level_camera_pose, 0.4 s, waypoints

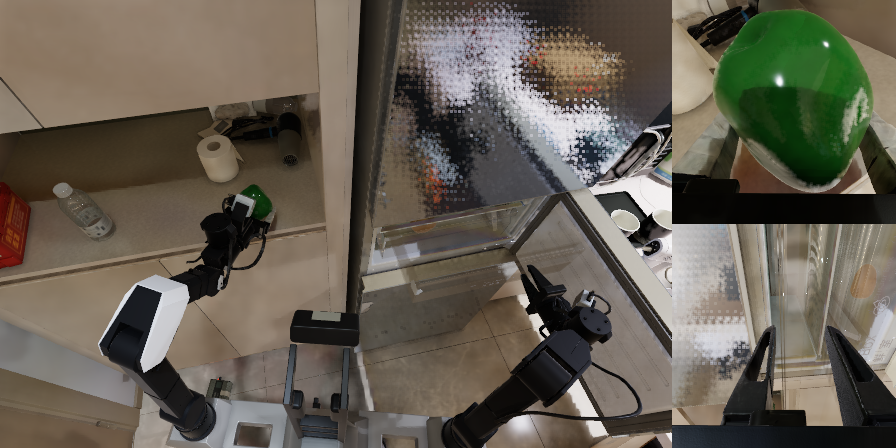R 461 780 388, -18 10 98, 1 100 -9, 37. L -205 719 556, 27 18 95, 92 23 -31, 80. Camera 1048, 0 82 57, 100 1 0
R615695347482510598501600491037 L449680389527518595592523469080

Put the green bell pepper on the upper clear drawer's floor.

R602695338488515598503599485077 L463678381537514592581544461039
